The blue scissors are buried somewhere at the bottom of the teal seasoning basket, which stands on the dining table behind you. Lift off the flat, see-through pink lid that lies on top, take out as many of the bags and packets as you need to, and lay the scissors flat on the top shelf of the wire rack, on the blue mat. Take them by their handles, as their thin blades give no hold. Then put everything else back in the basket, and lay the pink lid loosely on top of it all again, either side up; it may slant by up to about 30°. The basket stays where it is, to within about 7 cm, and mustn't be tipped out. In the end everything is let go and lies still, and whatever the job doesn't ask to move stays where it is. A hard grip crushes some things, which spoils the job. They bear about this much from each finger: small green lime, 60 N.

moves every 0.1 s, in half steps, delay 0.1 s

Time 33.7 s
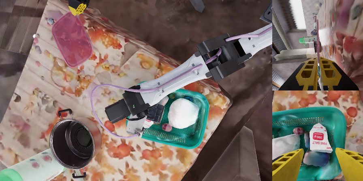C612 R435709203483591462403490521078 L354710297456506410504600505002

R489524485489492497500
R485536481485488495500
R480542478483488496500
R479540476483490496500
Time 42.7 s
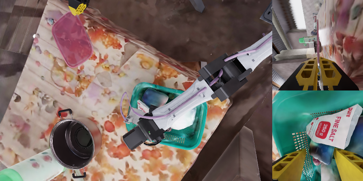C612 R438722192471595484523523595066 L354710297456506410504600505002

R497536497504504502500
R497536497
R499536496
R499536496
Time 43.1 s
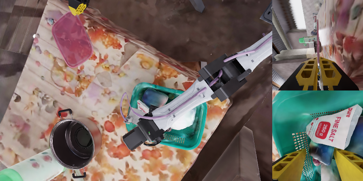C612 R438722192471595485523522595066 L354710297456506410504600505002

R499536496
R499534496
R500526497
R501518499
R505498503
R511478506
R517458522508504503500
R523436538512504505500
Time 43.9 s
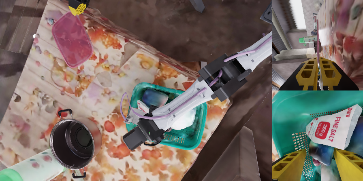C612 R438722192471595485524522595066 L354710297456506410504600505002

R529432563518506508500
R528428582523508511500
R523438592526510514500
R513450596529510517500
